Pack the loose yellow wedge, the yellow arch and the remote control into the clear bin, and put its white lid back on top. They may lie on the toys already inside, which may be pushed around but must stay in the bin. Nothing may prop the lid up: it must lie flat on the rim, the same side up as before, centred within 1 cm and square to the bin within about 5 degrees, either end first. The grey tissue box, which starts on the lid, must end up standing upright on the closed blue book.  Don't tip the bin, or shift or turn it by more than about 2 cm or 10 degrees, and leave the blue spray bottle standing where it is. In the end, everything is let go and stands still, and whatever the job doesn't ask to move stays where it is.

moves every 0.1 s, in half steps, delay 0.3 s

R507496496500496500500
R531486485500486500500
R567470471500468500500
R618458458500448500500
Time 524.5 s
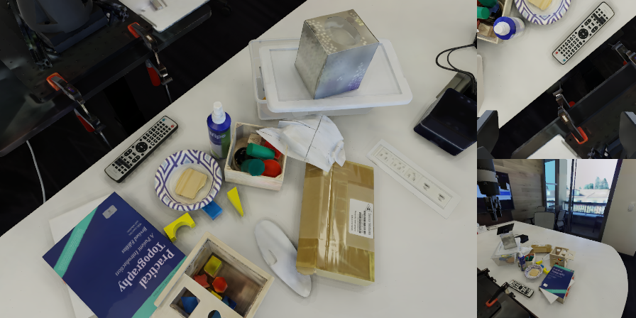C563 R463546350500600503400500490085

R671448448498428498500
R729450450498410498500
R783460462498396498500
R733474477500416498500
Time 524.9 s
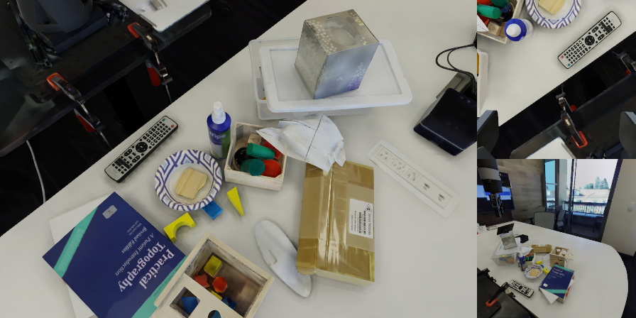C563 R472542346499600503403500476085

R764492501500410498500
R791514530500404498500
R736518532500424500500
R766536562498416500500
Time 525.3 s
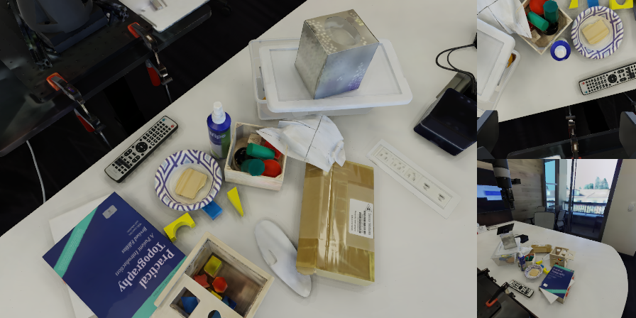C563 R502537341499600502419500441085

R694532555498438500500
R719546583498430500500
R728560607500426498500
R684552593500442500500
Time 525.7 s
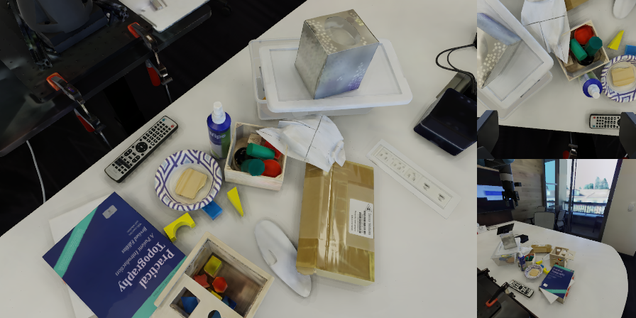C563 R533539346499600501444500417085

R684562609500440500500
R661562608500448500500
R629554594500456500500
R591540568500470500500
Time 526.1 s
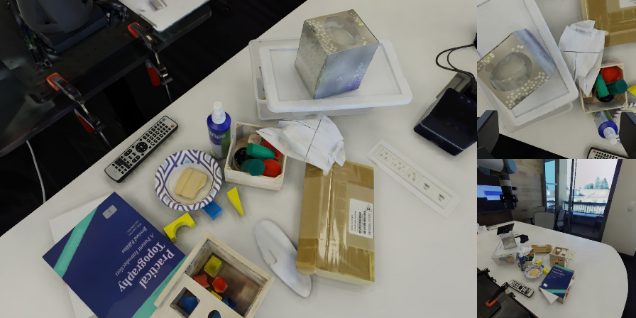C563 R557545356500600500468500405085

R555528543500482500500
R528516525500490500500
R513510513
R506508507
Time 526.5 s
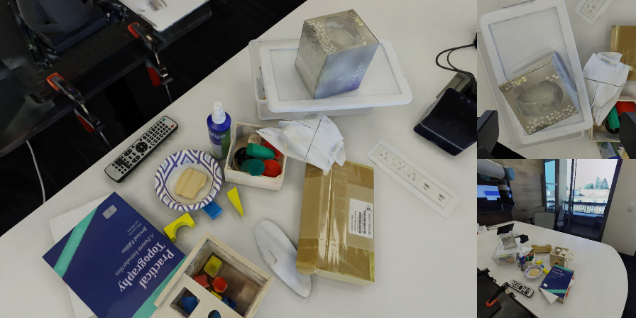C563 R572550366500600500485500401085

R503506503
R501506504
R500504502
hold
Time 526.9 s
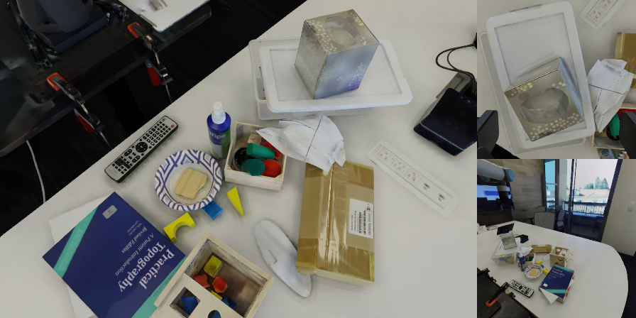C563 R573551368500600500487500401085

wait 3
R497514497500496500500
R496552491498488500500
R488604482498474498500
R474662477496460499500
R457708473494446499500
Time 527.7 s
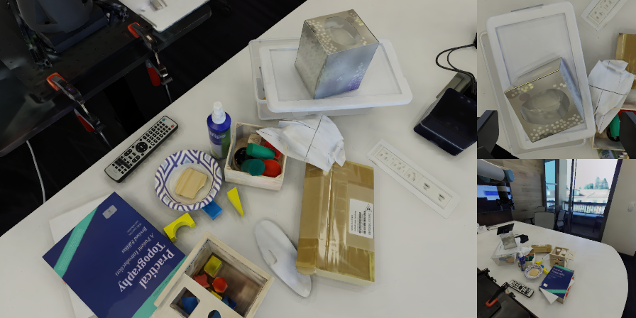C563 R574552368500600500488500401085

R438732477492440500500
R420732483492438500500
R414708490492444502500
R425662494494456501500
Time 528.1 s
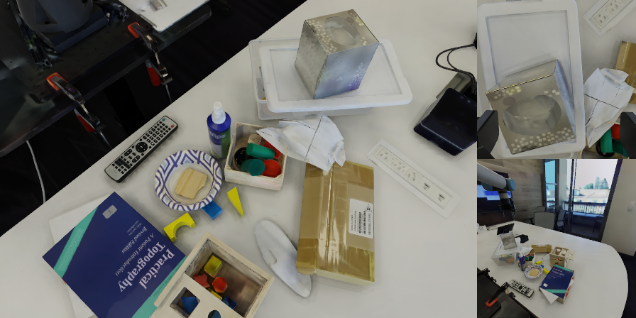C563 R571572366501600498506498400085

R444608496496470501500
R465564498498482500500
R479534496500492500500
R489516496
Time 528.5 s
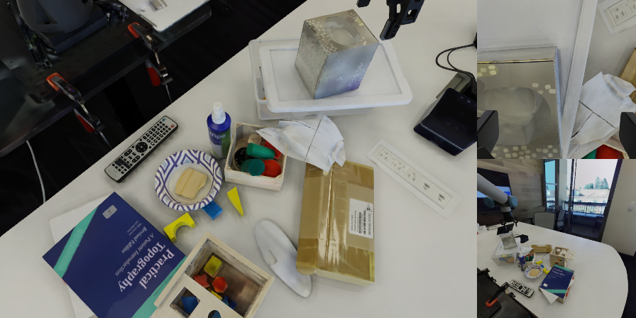C563 R562595365502600495528495404085

R493508495
R495504497
hold
hold
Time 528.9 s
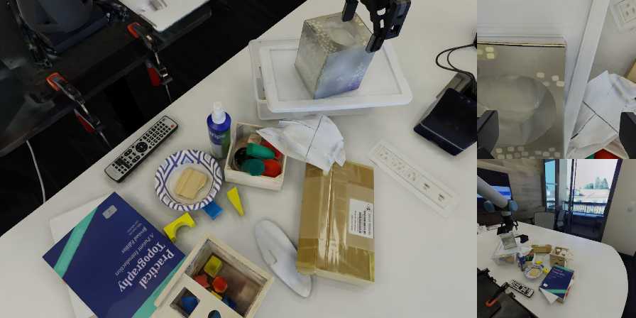C563 R560599365502600495532495405085

hold
hold
hold
hold
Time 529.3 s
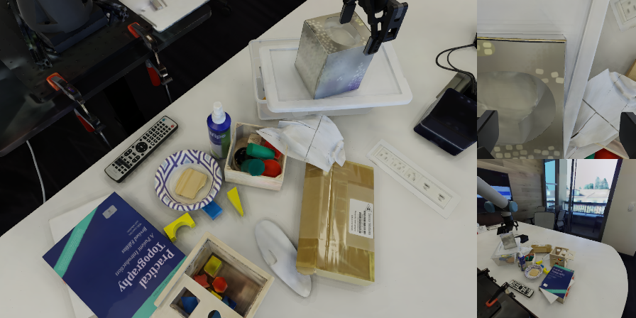C563 R559600364502600495531495405085

hold
R502496500
R502496500
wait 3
R502510500500498500460
R502524498500498500460
R502534498500500500460
R502546498
R500552498500500500460
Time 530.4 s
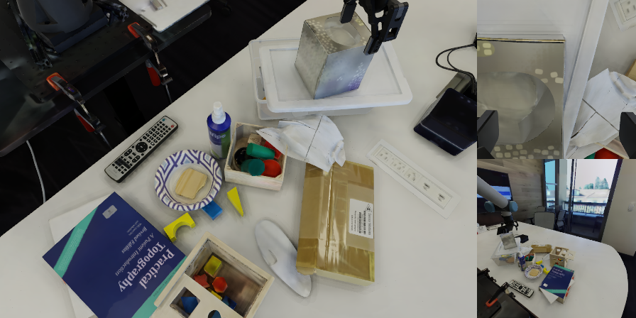C563 R559600364502600495531495405085

R498554498500500502473
R498546498500500502486
R496538499500500502491
R496530499
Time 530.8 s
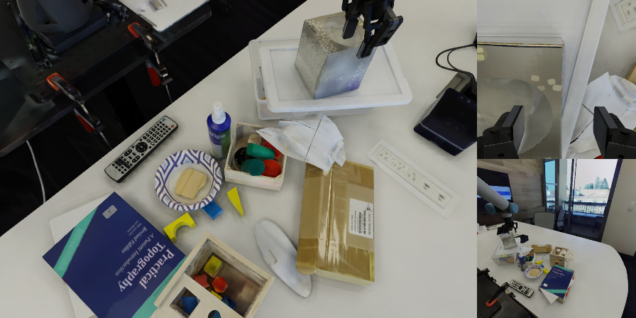C563 R560604364502600495531495405045

R496524499
R496520499
R494516499500500502464
R494514499500500502464
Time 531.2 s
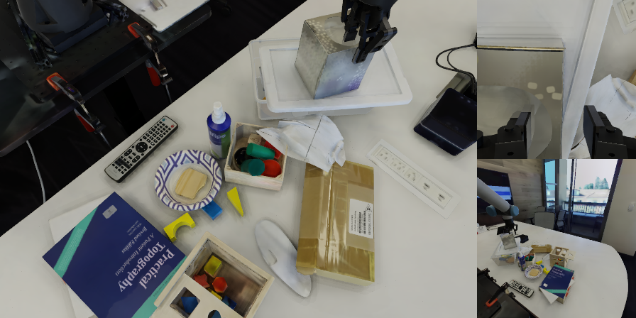C563 R560608364502600495531495405036

R494512499500500502464
R494510499
R496508499500500500472
R498504498500500500486
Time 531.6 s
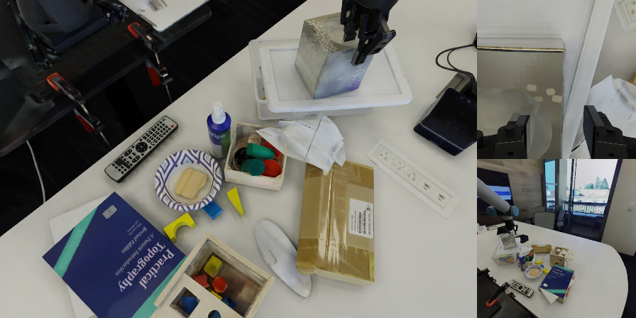C563 R560609364502600495531495405028

R500502500500500500495
R500500500500500500494
R498500500500500500494
hold
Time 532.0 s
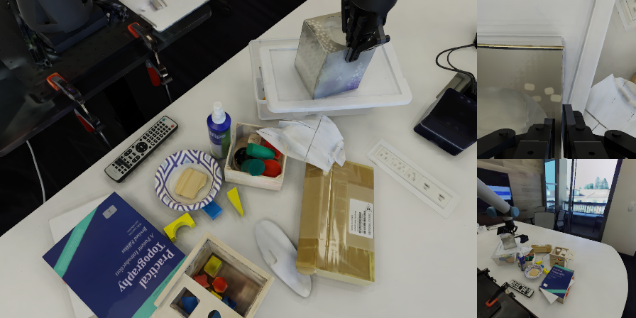C563 R560610364502600495531495405006

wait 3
R498488502
R498476502
R498464502
R500454500
R502446500
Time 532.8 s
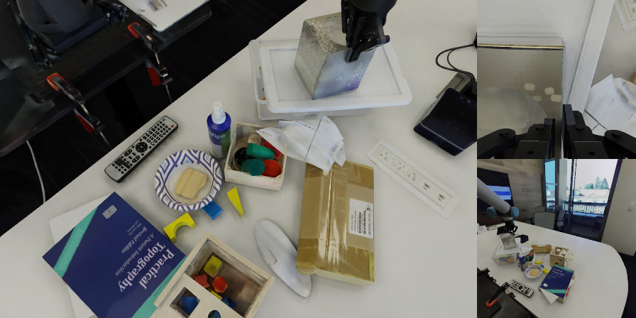C563 R559609364502600495531495405005

R504440499
R506442499
R506452499
R506462499
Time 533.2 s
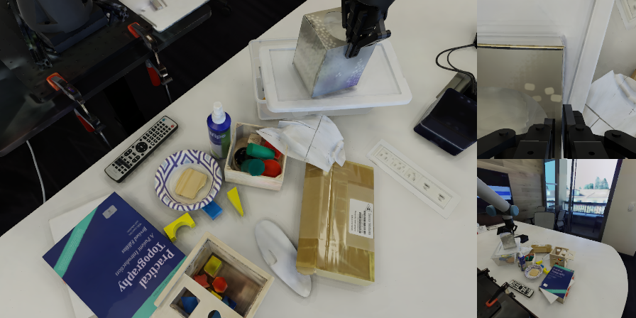C563 R559606364501600495531495405005

R506472499
R506476499
R506482499
R506488499
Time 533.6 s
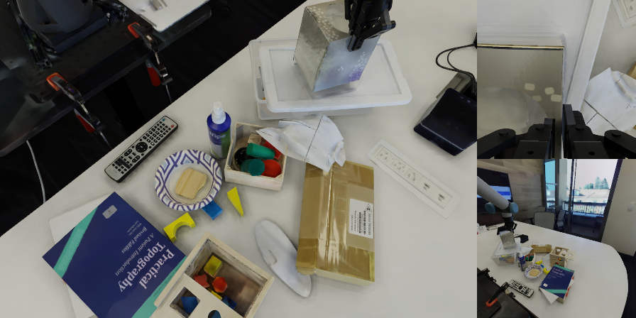C563 R559602364501600495531495405005

R504494499
hold
hold
R500504502
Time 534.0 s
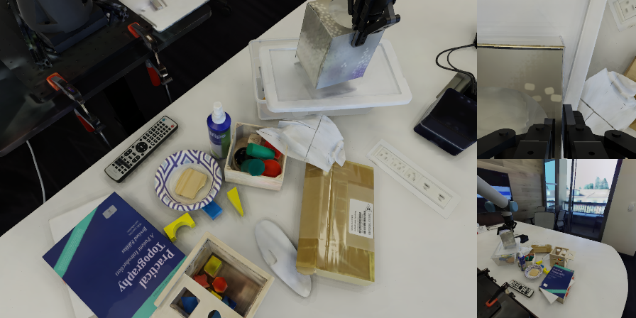C563 R559599364502600495531495405005

R498506502
R498504502
R498504502
R498504502
R498504502
R498506502
R494504489500502502495
R482502455500508502495
R458500401500516502495
R427498338500528502495
R387494277502540502495
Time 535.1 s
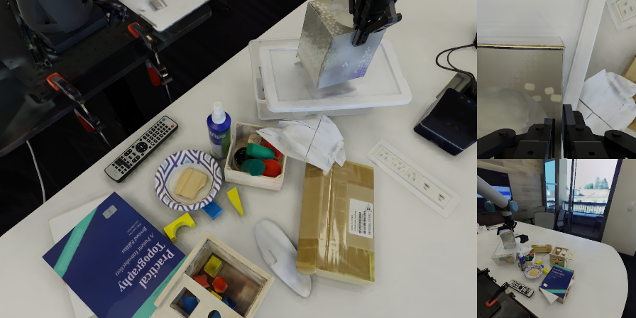C563 R559599363502600495531495405005

R401492311502534500495
R367488277502542500495
R326486252502548500495
R353486297500540500495
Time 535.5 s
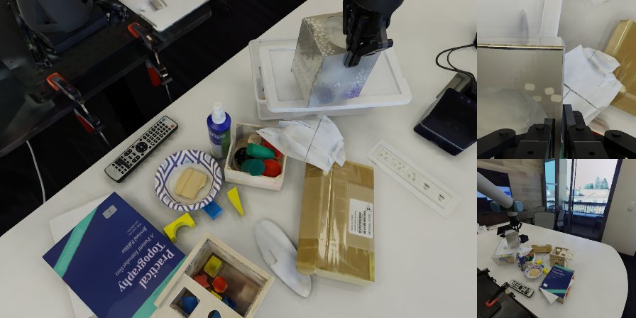C563 R551600344500600495519495402005

R308486270500548500495
R350488330500536500495
R301486304500546500495
R345488354500534500495
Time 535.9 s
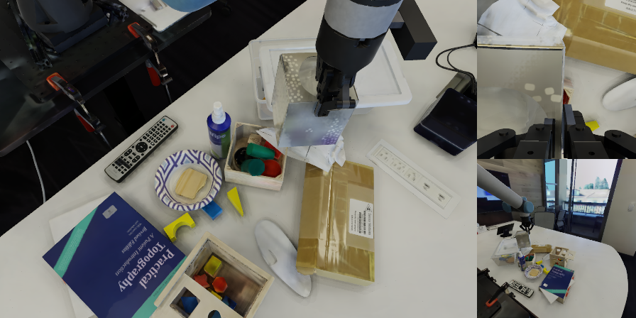C563 R533599318500600496502496400005

R290486329502544500495
R335488373502534498495
R279488352502544498495
R326490391500534498495
